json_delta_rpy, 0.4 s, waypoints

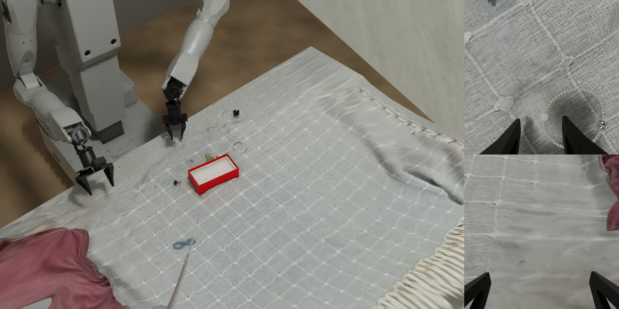R 596 -301 121, 77 -9 -63, 2 -99 17, 89. L 487 106 37, 29 -17 -94, -50 -87 0, 36. Base. Camera 1935 -731 1817, -52 41 -75, 62 79 0

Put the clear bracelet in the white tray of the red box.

{"right": {"position": {"x": 0.0, "y": -0.1, "z": 0.0}}, "left": {"position": {"x": -0.9, "y": -0.9, "z": -6.8}, "rotation": {"roll": -0.1, "pitch": 0.1, "yaw": -0.1}, "grip": 0.41}}
